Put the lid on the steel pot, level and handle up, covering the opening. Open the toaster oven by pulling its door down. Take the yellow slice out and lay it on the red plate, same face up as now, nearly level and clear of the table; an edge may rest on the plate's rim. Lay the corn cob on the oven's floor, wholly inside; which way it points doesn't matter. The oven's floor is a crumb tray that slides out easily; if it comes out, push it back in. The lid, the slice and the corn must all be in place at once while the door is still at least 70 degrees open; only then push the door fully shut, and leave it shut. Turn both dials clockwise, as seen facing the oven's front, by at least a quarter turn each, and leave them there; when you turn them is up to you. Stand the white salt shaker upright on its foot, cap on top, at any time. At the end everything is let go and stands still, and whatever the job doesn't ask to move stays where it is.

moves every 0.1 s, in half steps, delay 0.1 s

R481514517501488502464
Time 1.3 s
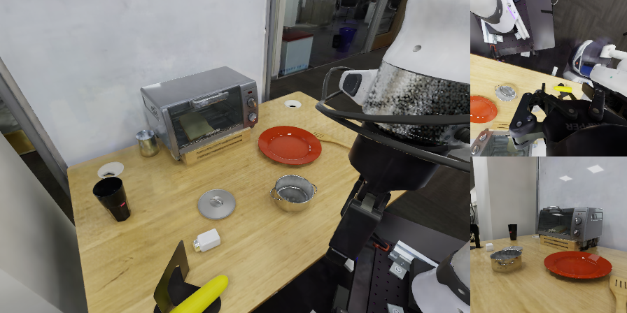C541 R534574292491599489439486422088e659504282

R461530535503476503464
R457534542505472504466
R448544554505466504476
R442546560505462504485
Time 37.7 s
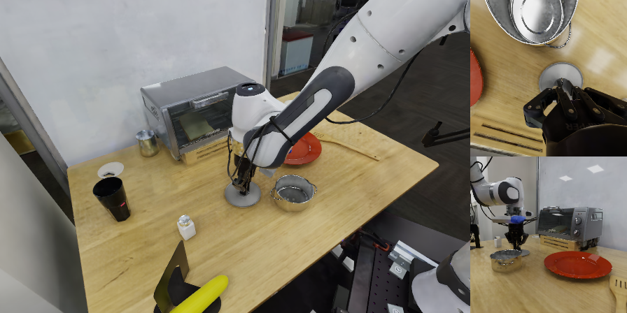C541 R505649380499600499453498412020e584509334

R493516509503504497500
R493516509503504497500
R493516509503504497500
R493516509503504497500
R493516509503504497500
R493516509
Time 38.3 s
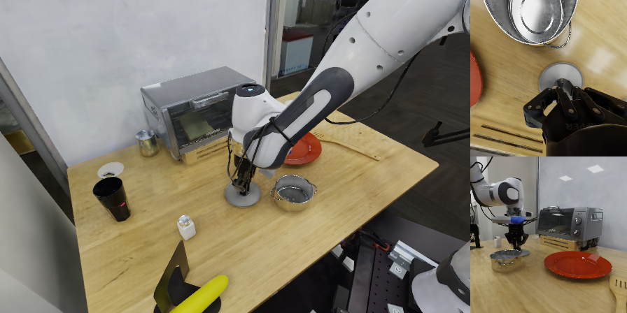C541 R505649380499600499453498412020e584509334

R493516509
R496516507
R496516505
R499510504501500498480
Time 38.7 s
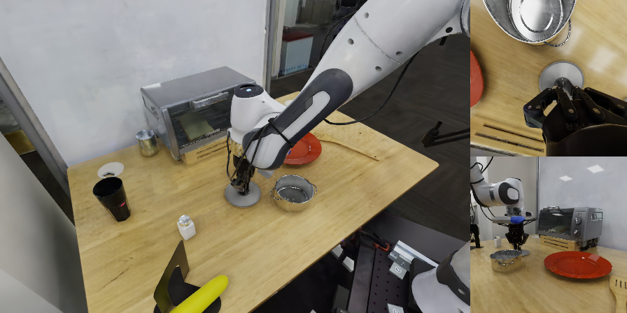C541 R505649380499600500452500412020e584510334

R499504504501500498480
R499504502501500498482
R498502499501500498491
R498474499
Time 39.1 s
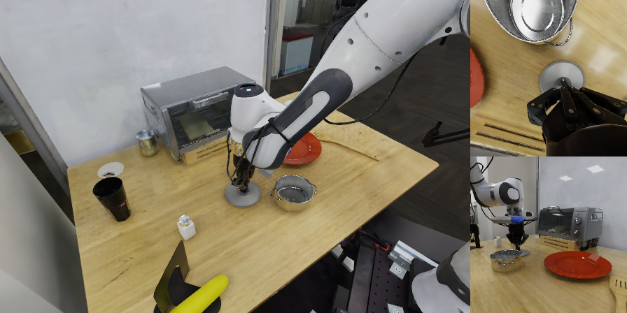C541 R505649381499600500452500412003e584510334

R498446499
R505416497499494498500
R516392494499488498497
R537390487499472498497
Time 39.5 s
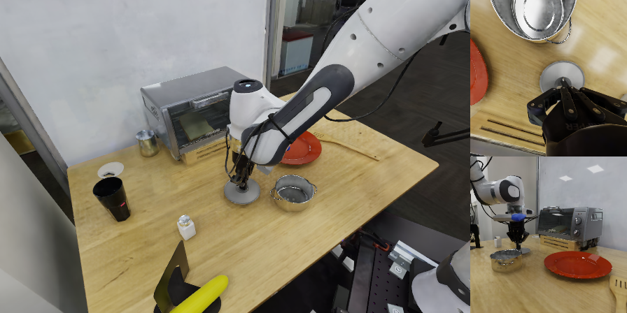C541 R504645382499600501452501412003e585508332

R555398482497456497497
R572412479496448499497
R582420475496444499497
R595440471496452499497
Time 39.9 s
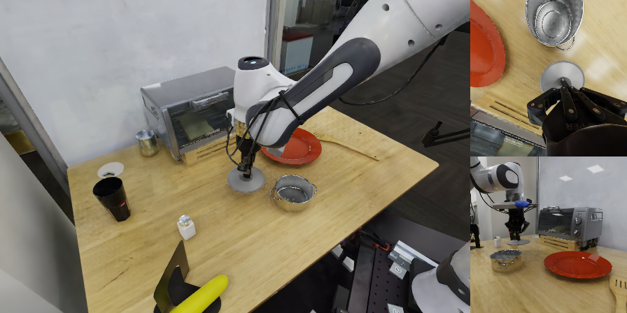C541 R507634382500600502466502406003e591503328

R603454466496462499497
R595468466496474499497
R586480468496484499497
R573486470498490499497
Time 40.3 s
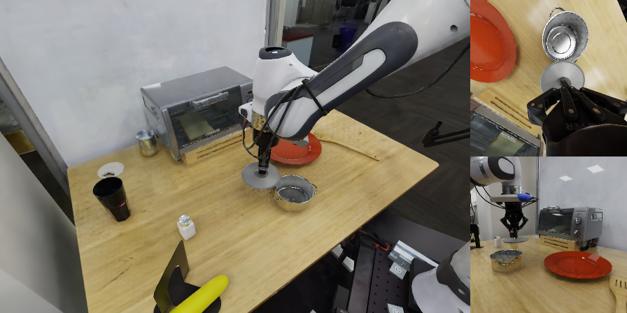C541 R520628381500600501486501401003e600498321

R563490474498492501497
R553492480497494503497
R544490483499494504497
R537490487
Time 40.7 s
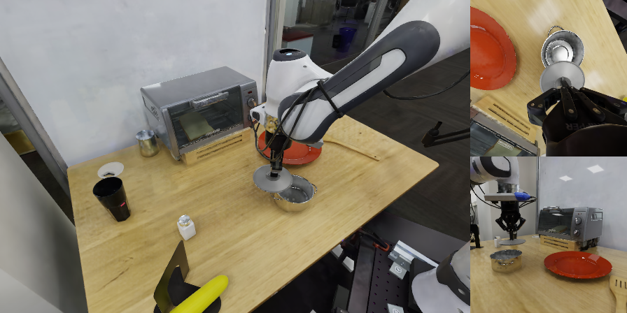C541 R528629378502600500488500401003e603496317

R532488490
R530488490
R529488492
R529488492
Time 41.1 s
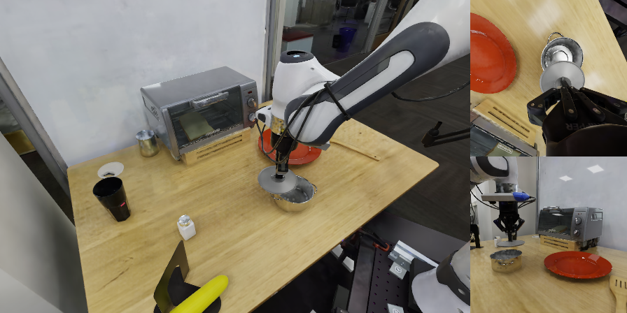C541 R531629377502600500489500401003e605495316

R523488492
R518486495
R512486495
R510486494
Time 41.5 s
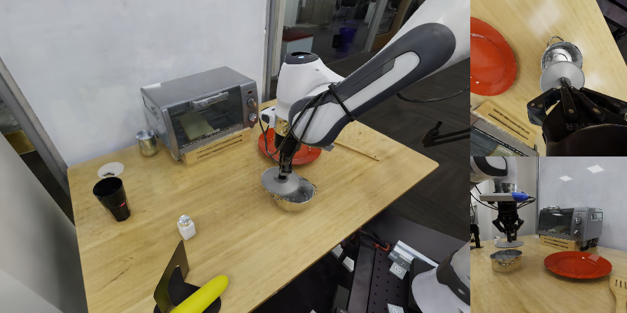C541 R533630377502600500489500401003e606495315

R509486496
R509486496
R509486496
R509486496
R509486496
R509486496
R505490495
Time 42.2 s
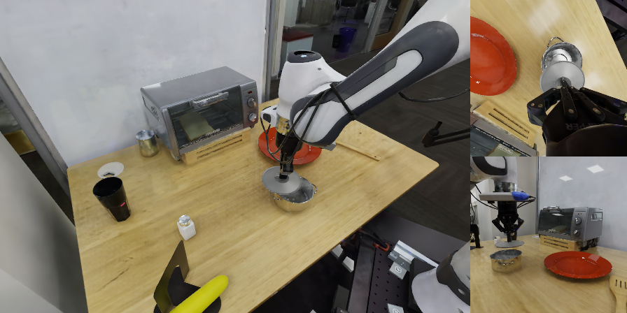C541 R534629377501600500489500401003e607495314

R502494494
R499498496
R497500495
R497500497
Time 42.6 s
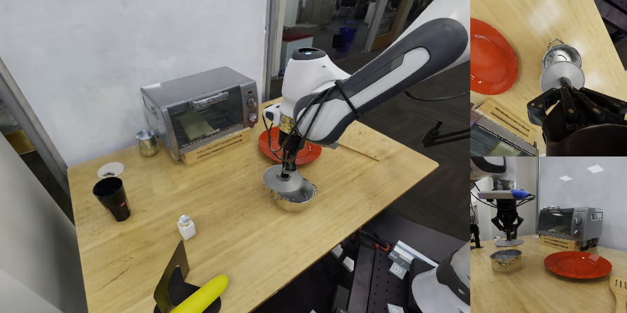C541 R535628377500600500490500401003e608494313

R497502497
R497500497
R497500497
R497500497
R497500497
R497500497
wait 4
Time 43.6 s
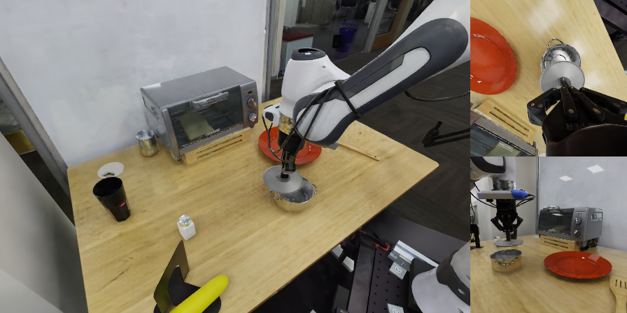C541 R535628376500600500490500400003e608494312

hold
R519506497
R539512494
R537512496
R543512495
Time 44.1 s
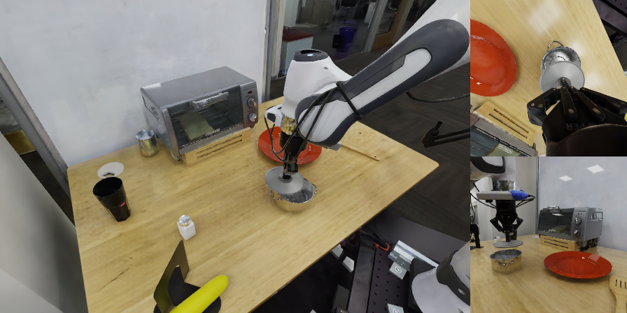C541 R537629376500600500490500400003e609494312

R539510494
R539508494
R532506497
R521506498
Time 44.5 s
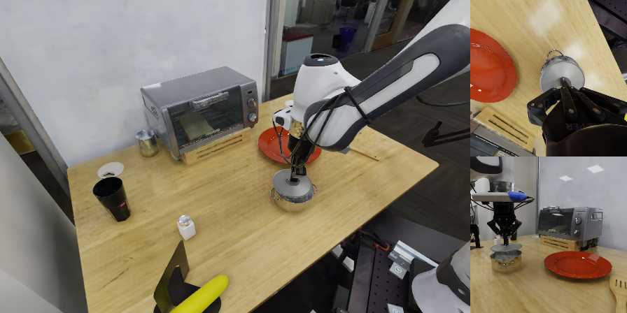C541 R542631375500600500490500400003e610494311

R511508499
R504510501
R502512501
R501512502
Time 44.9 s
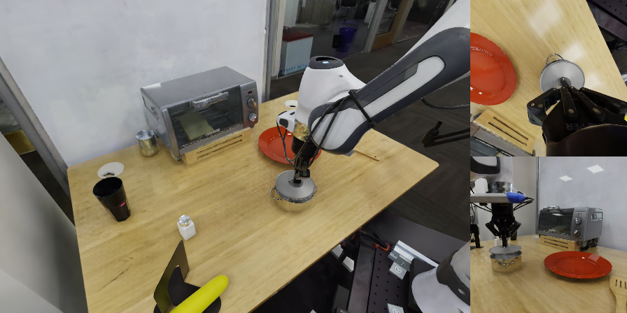C541 R544632374500600500490500400003e611494310

R501512502
R499512504
R499512504
R498514506
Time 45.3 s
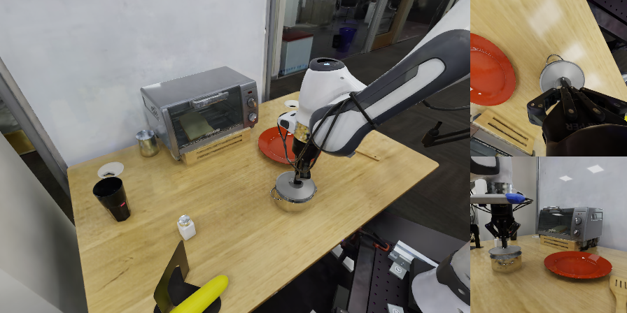C541 R545632374500600500490500400003e611494310

R498514506
R498516506
R496518505
R496518505
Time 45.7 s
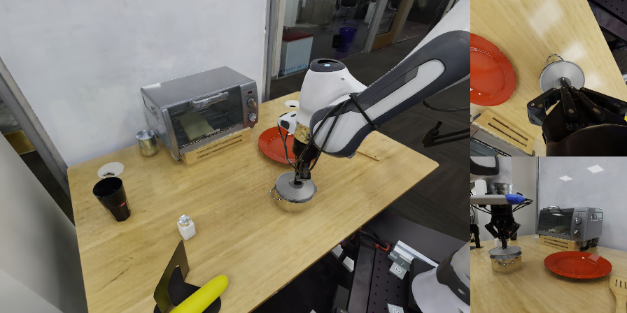C541 R545633374500600501490500400003e611494310

R496518505
R496516505
R498514506
R498512506
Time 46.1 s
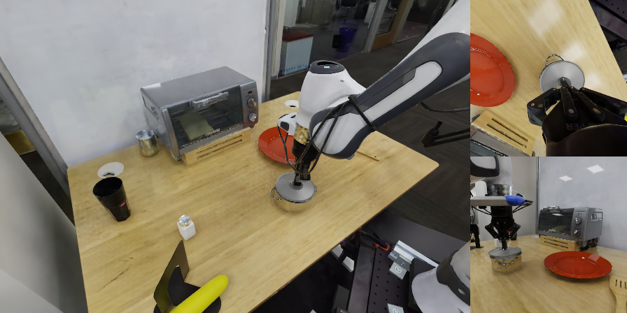C541 R545634374500600500490500400003e610494311

R498512506
R498510506
R496510505
R496510505
R496510505
R496510505
R496510505
R498510506
R498508506
R498504506
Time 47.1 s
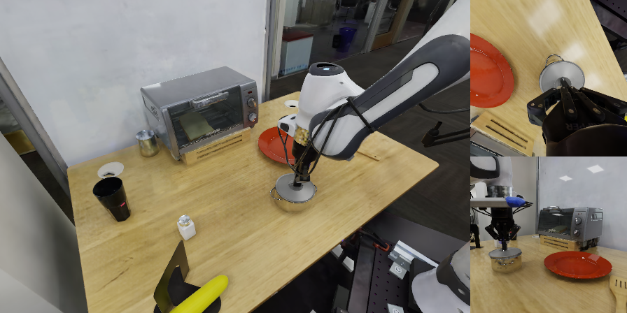C541 R545635374500600500490500401003e610494311

R496500505
R496500505
R496500505
R496500505
R496500505
R496500505
R496500505
hold
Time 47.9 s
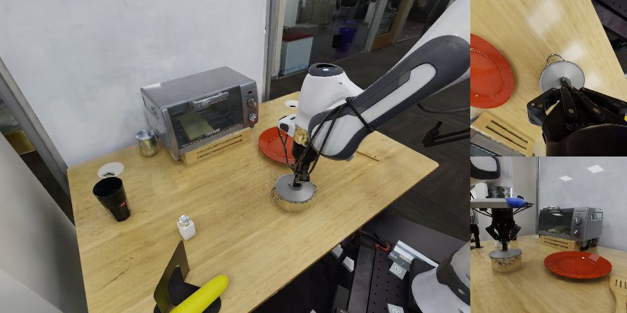C541 R545635375500600500490500401003e609494312

hold
hold
hold
hold
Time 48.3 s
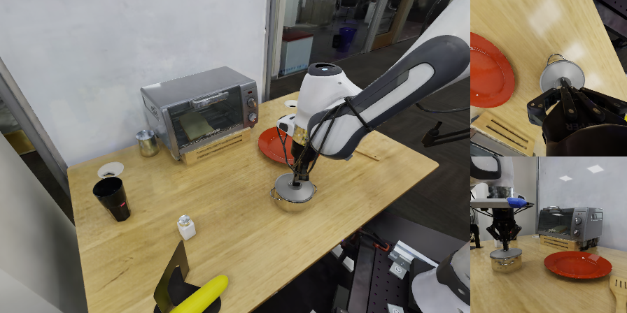C541 R544635375500600500490500400003e609494312

R501496498500500500519
R501494498500502500519
R501474498500502500518
R501454496500502500509
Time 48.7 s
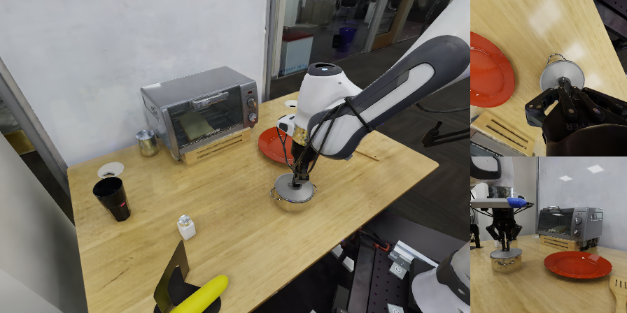C541 R544635375500600500490500400017e609494312

R503434497
R504418493
R493408502502496501500
R480406513506490502500
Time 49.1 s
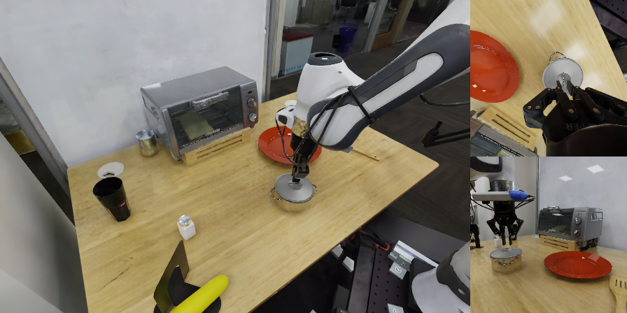C541 R543629377500600501491501400022e611493309

R456408531512482501500
R439412547516474502500
R428416559520470502500
R422420563520468502500
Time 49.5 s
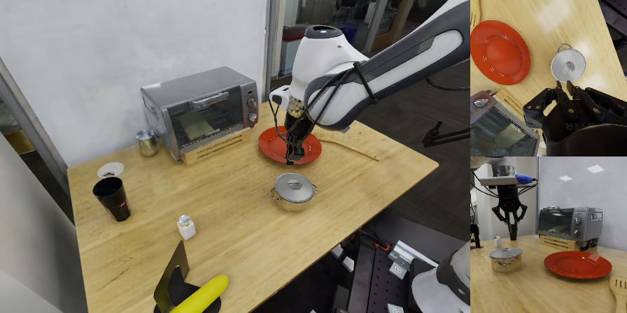C541 R538617382497600507497507400022e614493306

R419424569521466500500
R415428572521466500500
R413430573521466500500
R412430575520468502500
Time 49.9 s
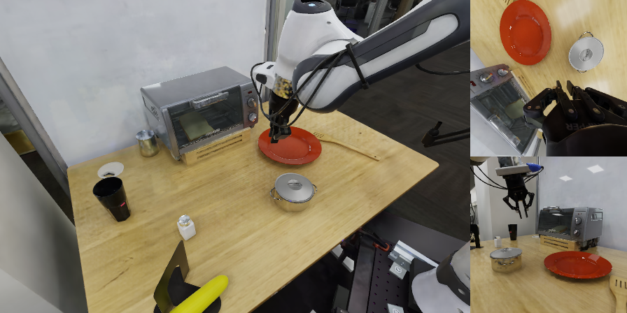C541 R524603394493597521516522404022e611493308

R410430577520468502500
R409430580520466502500
R406430582522466504500
R404430583522466504500
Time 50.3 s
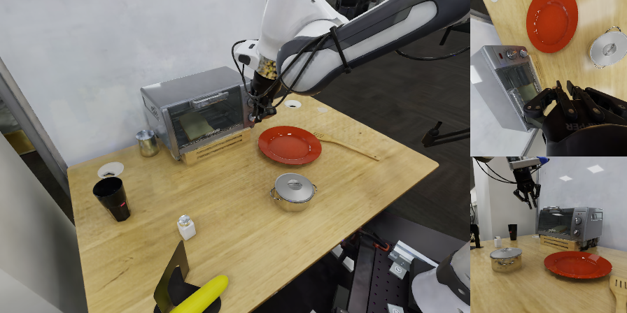C541 R512592405488594531531533411022e608494313

R429452559515476504500
R455474535508486502500
R477492516502492501500
R488496507
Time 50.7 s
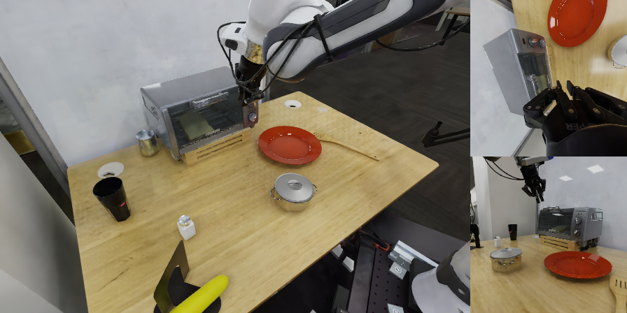C541 R502585413483592536540540418022e604496318

R493496502
R494496500
R496496499
R496496499
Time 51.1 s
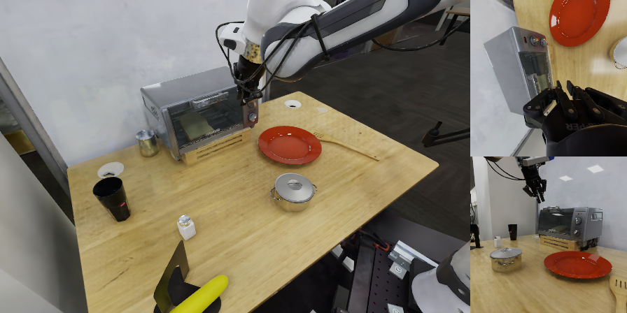C541 R502585414482592536541540418022e603496319

R496496499
R496496499
R497496497
R497498497
R497498497
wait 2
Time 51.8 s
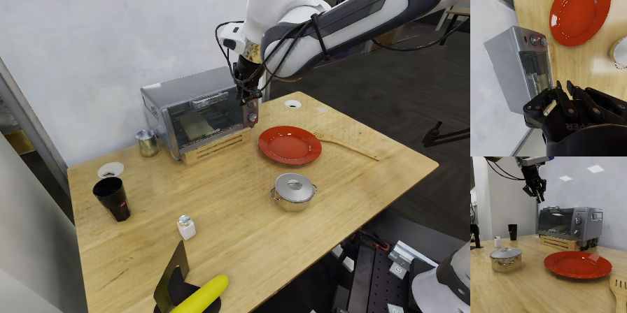C541 R501585414482591536541540418022e603496319

R471494513498500499514
R445492526496498499514
R433492533494500498512
R420494540493500496500
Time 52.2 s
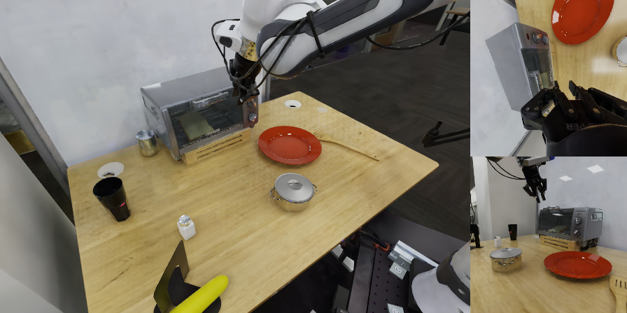C541 R498583415481591536542540419034e602498321

R415496545493500496500
R415496543493500496500
R411496544493500496500
R407496543493500494500
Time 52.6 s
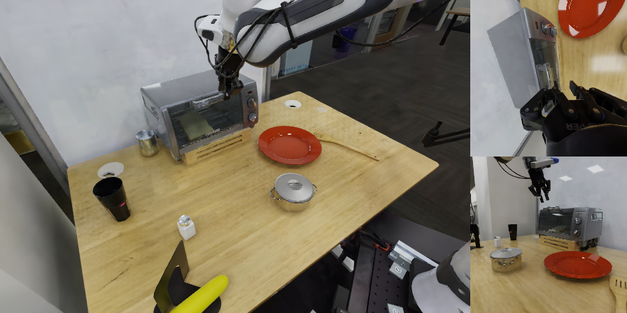C541 R487582421482592533543538418036e595503330

R417496537493500494500
R437514526495502496500
R458530517
R475542509
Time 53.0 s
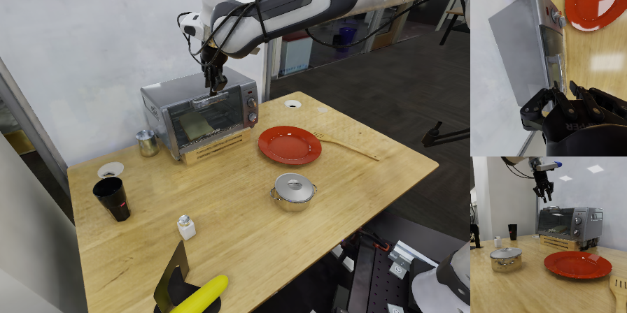C541 R477583426483594531544535417036e587510338

R486546504
R487544503
R487542503
R488538499
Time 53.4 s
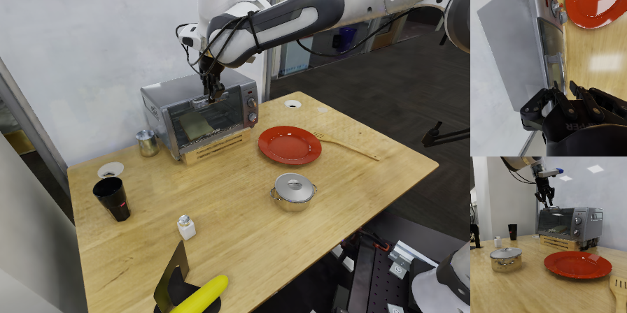C541 R476590428484594529545533417036e584513341

R491536495503504503500
R500528484507504504500
R512522472511504505500
R529522450517504507500
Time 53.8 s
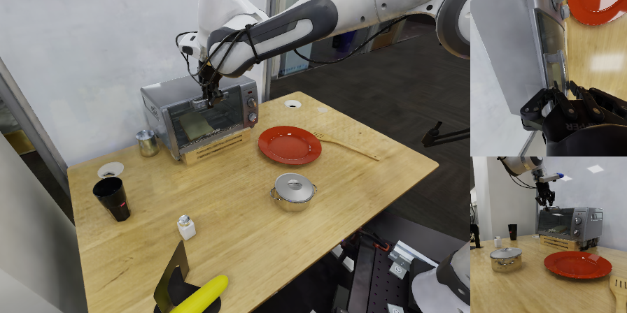C541 R474595428483594530545535418036e584514342

R546520432522504510500
R563522416526506511500
R576526405526506511500
R585540395526506509500
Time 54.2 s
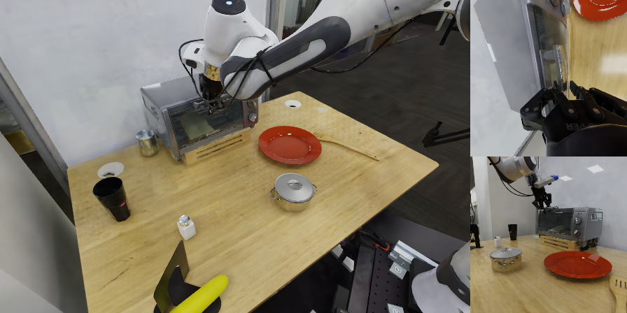C541 R475598425478589539543545422036e586511338

R587552391524506509500
R573546408516506509500
R569552416516506509500
R563554424520506510500
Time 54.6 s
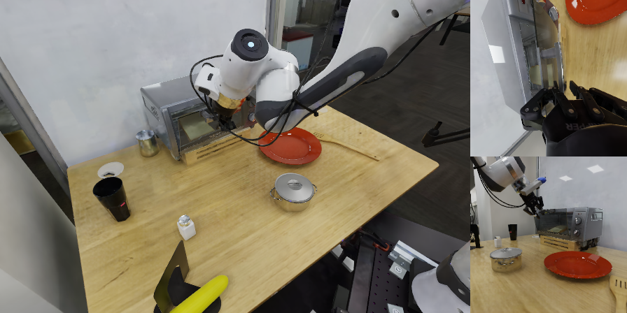C541 R483605414475580554541559431036e590504329

R552542440516506509500
R548550441516506511500
R545554444518506511500
R536538454514506510500
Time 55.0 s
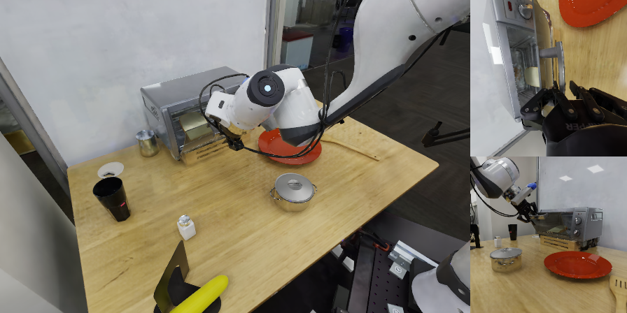C541 R488614407473573562540568438036e591503326

R535548456516508509500
R532554461523508508500
R528564466527508508500
R525570470525508507500
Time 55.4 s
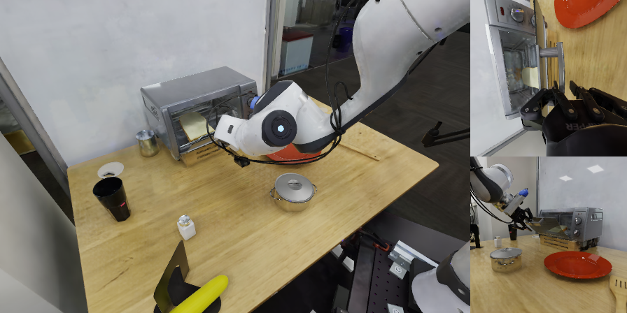C541 R492620402471567568538574444036e589503325

R517568476523508508500
R514564481523506508500
R510554486518506509500
R507546490516504509500
